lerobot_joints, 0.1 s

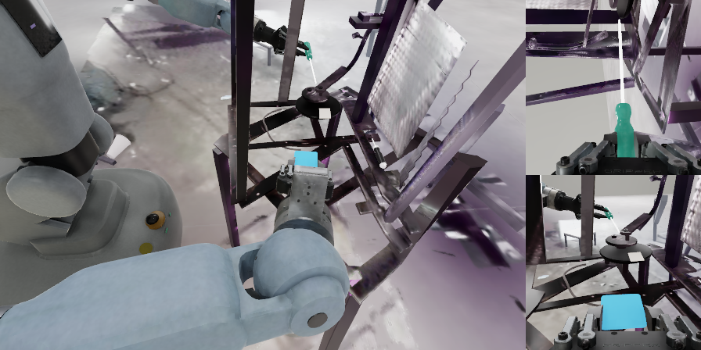R joints -13 38 -17 73 45 -5 -63, 573 -148 648, 23 91 -35, 97 -24 1, 45. L joints 16 -24 29 -68 27 -32 -15, 669 376 637, 82 -54 -18, -13 13 -98, 19. Camera 461 -521 1026, 5 67 -74, 100 -7 0
{"right_j1.pos": -12.7, "right_j2.pos": 37.9, "right_j3.pos": -16.6, "right_j4.pos": 73.3, "right_j5.pos": 45.1, "right_j6.pos": -5.0, "right_j7.pos": -63.5, "right_grip.pos": 43, "left_j1.pos": 15.6, "left_j2.pos": -23.8, "left_j3.pos": 28.7, "left_j4.pos": -68.1, "left_j5.pos": 27.0, "left_j6.pos": -32.3, "left_j7.pos": -15.0, "left_grip.pos": 18}

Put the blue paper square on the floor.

{"right_j1.pos": -14.0, "right_j2.pos": 36.9, "right_j3.pos": -16.3, "right_j4.pos": 73.7, "right_j5.pos": 45.6, "right_j6.pos": -4.2, "right_j7.pos": -63.4, "right_grip.pos": 33, "left_j1.pos": 16.3, "left_j2.pos": -22.4, "left_j3.pos": 28.5, "left_j4.pos": -69.3, "left_j5.pos": 26.5, "left_j6.pos": -32.0, "left_j7.pos": -15.5, "left_grip.pos": 0}
